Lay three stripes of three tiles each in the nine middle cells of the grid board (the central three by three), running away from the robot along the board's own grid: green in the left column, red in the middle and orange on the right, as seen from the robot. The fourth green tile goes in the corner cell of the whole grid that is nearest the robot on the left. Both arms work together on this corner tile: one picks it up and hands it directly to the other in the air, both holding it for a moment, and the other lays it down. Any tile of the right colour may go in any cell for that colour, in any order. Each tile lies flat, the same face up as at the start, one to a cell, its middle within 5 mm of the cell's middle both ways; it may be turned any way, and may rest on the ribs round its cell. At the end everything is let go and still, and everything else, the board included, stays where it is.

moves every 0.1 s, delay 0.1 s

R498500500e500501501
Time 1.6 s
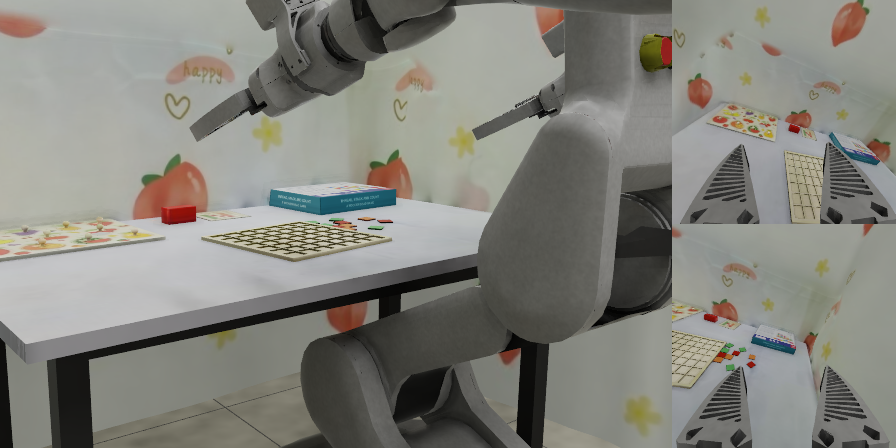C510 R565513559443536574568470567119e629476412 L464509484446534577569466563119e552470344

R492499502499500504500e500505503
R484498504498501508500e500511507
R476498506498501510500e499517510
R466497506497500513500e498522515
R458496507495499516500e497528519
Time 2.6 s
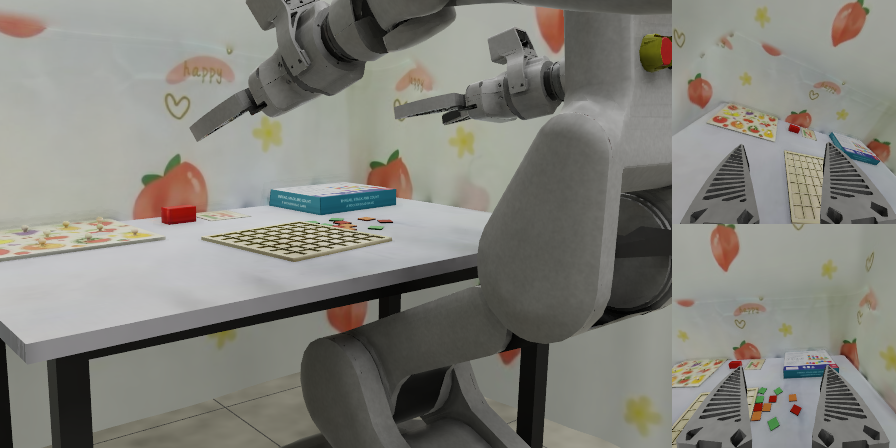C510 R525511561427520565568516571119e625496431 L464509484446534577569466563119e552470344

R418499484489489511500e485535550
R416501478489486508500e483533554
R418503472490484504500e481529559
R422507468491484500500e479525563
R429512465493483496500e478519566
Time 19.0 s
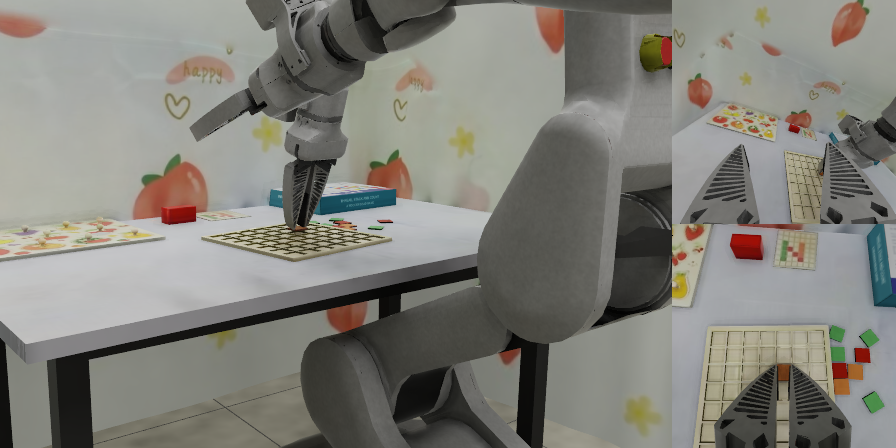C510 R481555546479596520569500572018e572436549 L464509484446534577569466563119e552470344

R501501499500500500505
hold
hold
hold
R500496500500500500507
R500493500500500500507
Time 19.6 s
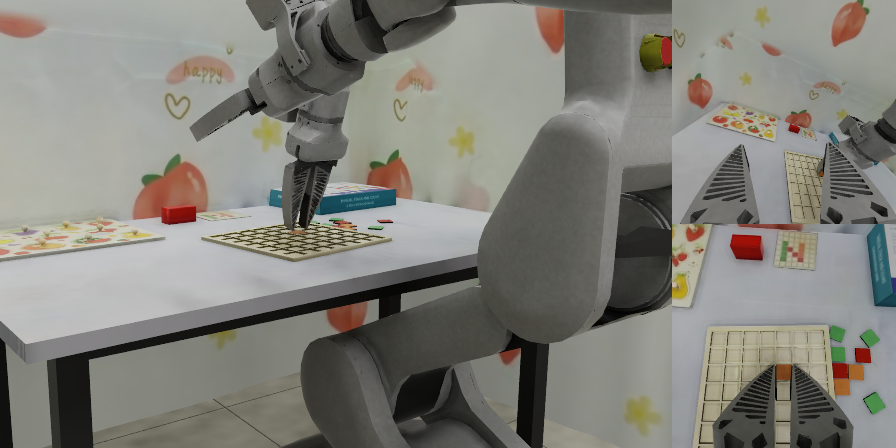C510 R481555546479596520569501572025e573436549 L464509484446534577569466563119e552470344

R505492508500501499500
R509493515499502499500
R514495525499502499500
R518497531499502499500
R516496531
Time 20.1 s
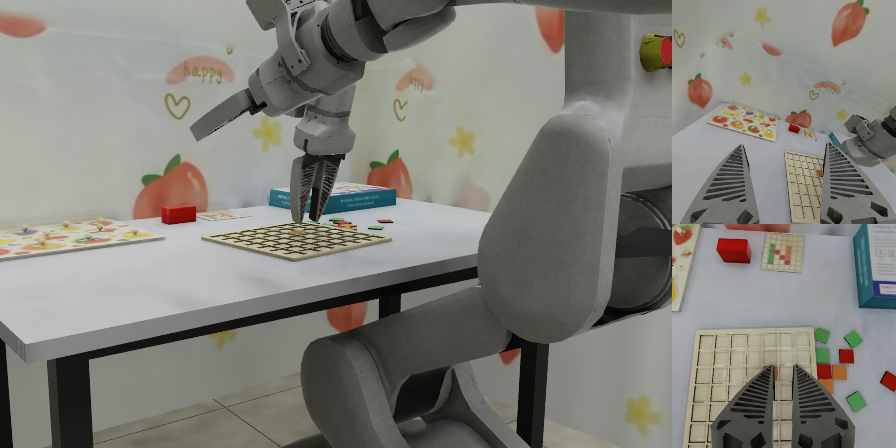C510 R487554554481596519571500571028e577434551 L464509484446534577569466563119e552470344

R515497531499502499500
R517498532e516503507
R516499531e516504507
R514502523498502499500
R512503518
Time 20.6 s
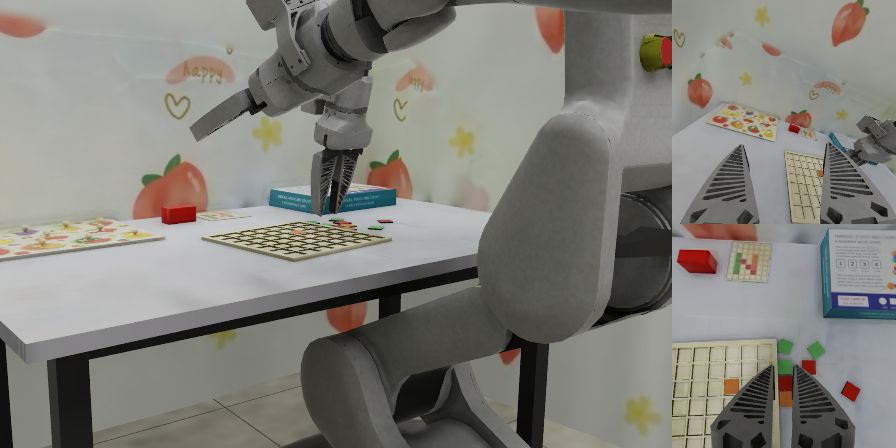C510 R494553568482597519572500569028e584434555 L464509484446534577569466563119e552470344

R511503515
R509503512
R507502510
R505502508
R505502507
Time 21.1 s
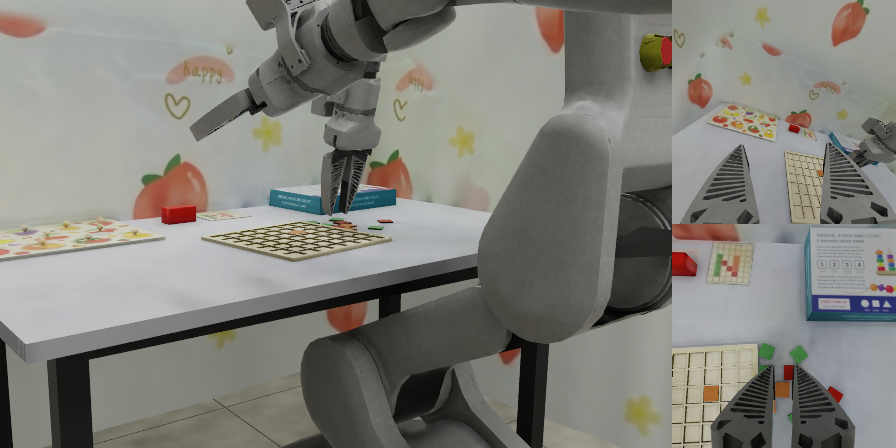C510 R498554574483597518573500568028e586435555 L464509484446534577569466563119e552470344

R504502505
R504501504499501499500
R503503502e502508501
R501506499e502509500
R503507499
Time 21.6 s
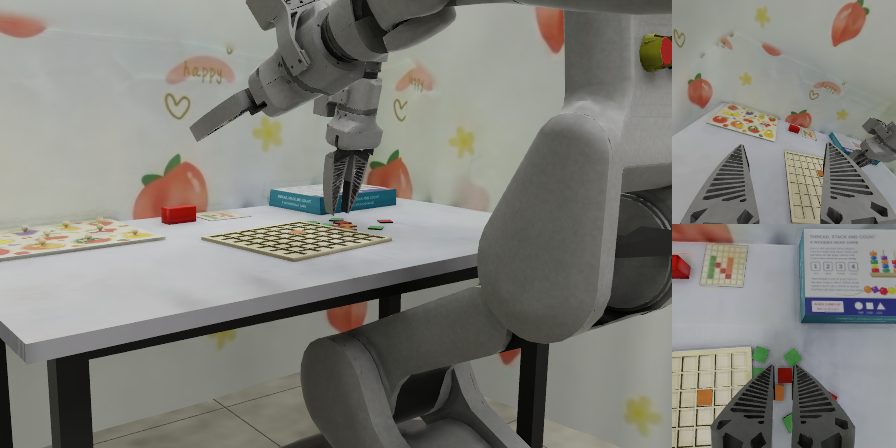C510 R499555576484597517573500568028e587436556 L464509484446534577569466563119e552470344

R502504500
hold
hold
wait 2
R500502499
R500504499
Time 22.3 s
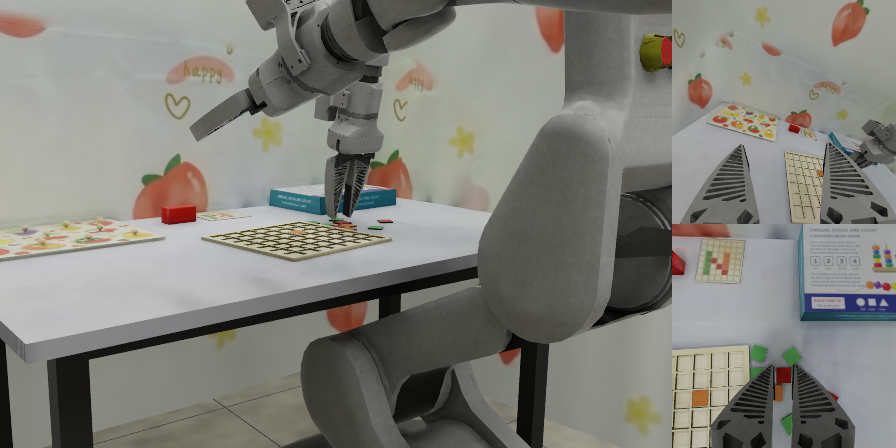C510 R499556576484597517573500568028e587438556 L464509484446534577569466563119e552470344

R500505499
R499505500
R499504500
R499503500
R499502500
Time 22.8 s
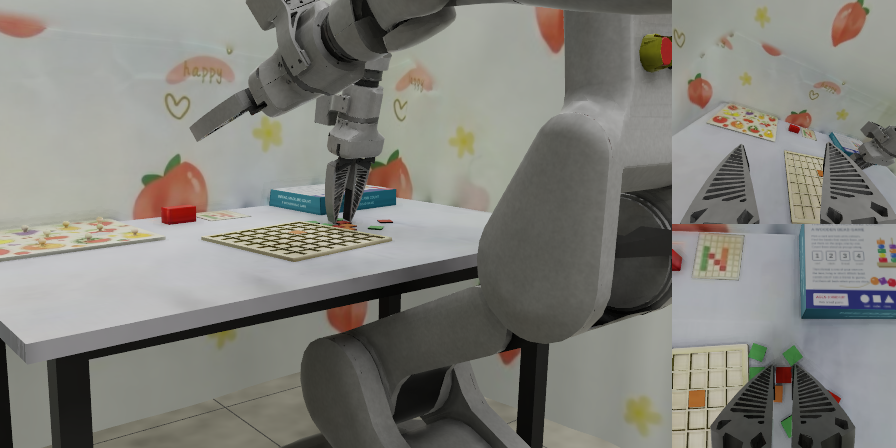C510 R499558575484597517573500568028e587439555 L464509484446534577569466563119e552470344

hold
hold
hold
R500501501501501501486
R500501501501501501486
R500500500500500500493
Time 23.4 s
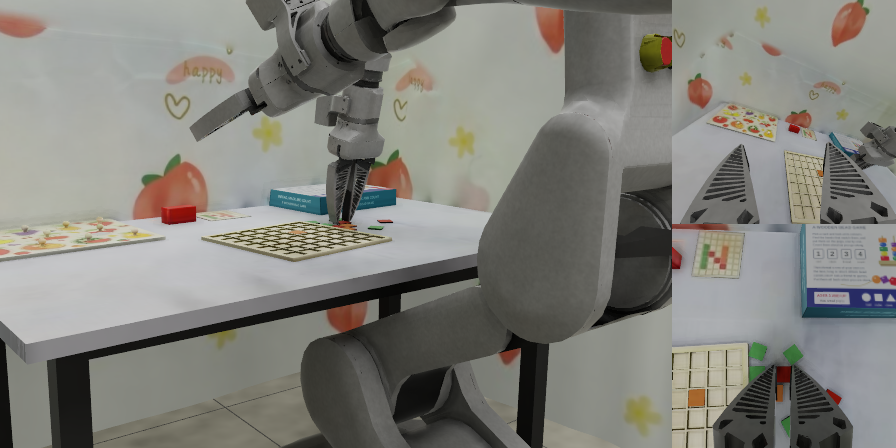C510 R500558575484597517573500568020e587438555 L464509484446534577569466563119e552470344

R500500500500500500494
R500500500500500500494
R500500500500500500495
R500493500500500500505
R500487500
R495487493
R489490486500499500500
R482493477
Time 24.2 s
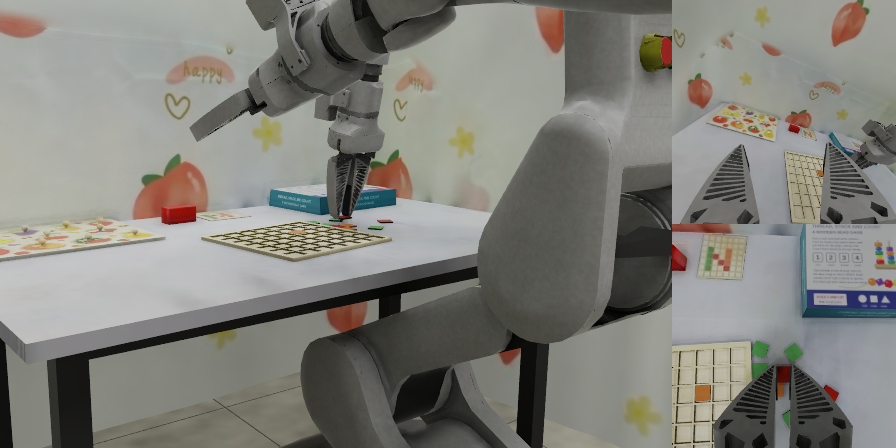C510 R499555572485597516573500569020e585437555 L464509484446534577569466563119e552470344

R477494472500499501500
R480495475
R482498474500498500500
R480499470
R482499473
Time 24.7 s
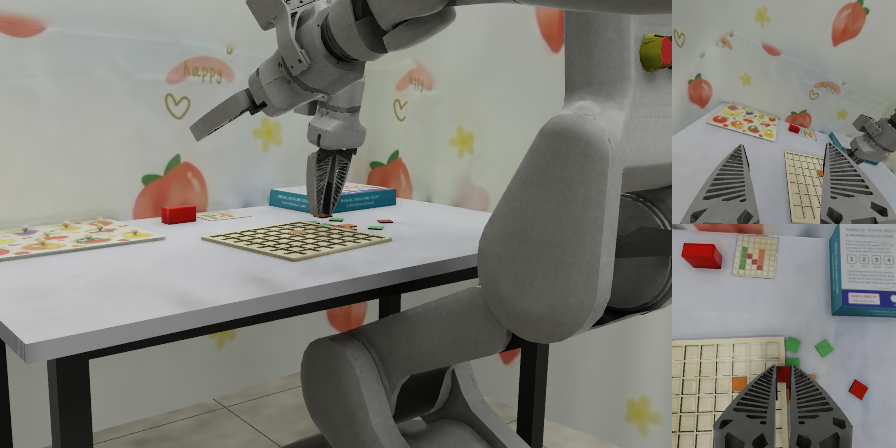C510 R489553560484597516571500570020e579437552 L464509484446534577569466563119e552470344

R482500474
R481501473500499500500
R482501473
R485501477
R488502482
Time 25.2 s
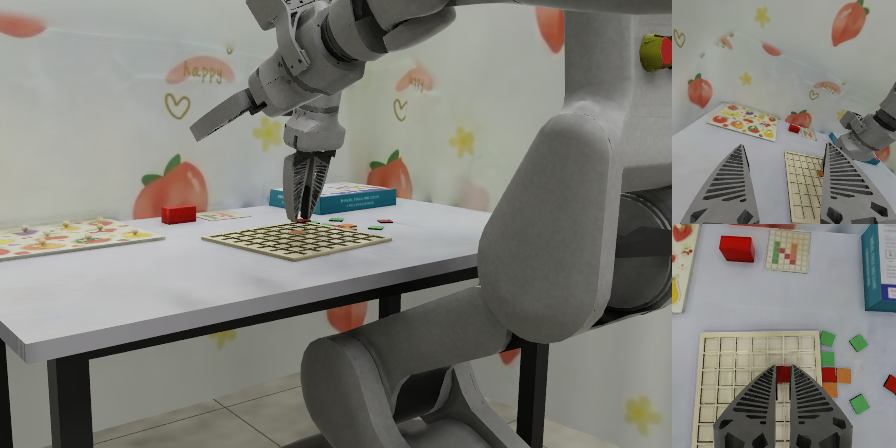C510 R480553548484597516570500572020e571439548 L464509484446534577569466563119e552470344

R490502485500500501500
R492501488
R494501489
R495501491
R495501493
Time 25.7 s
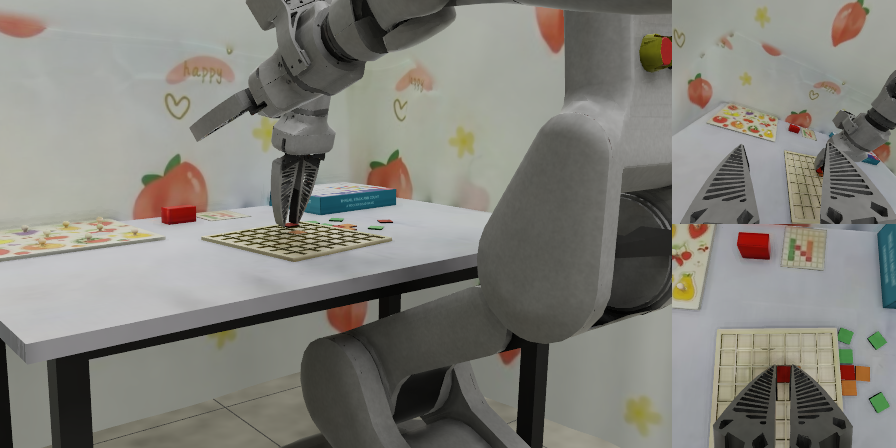C510 R477554543483597516570500572020e568440545 L464509484446534577569466563119e552470344

R496500494500500500500
R497500494
R498502496
R498504498
R499504499
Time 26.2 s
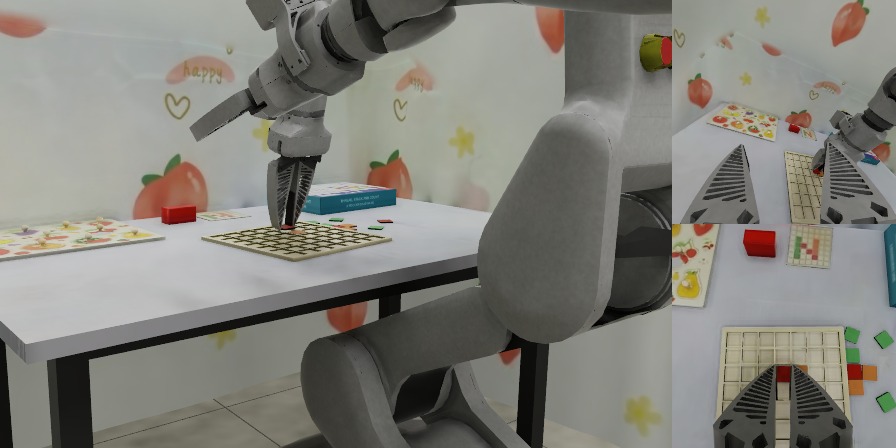C510 R476555541483597517569500572020e566441544 L464509484446534577569466563119e552470344

R499502499
hold
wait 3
R500501499
R500503498
R501502498500499499514
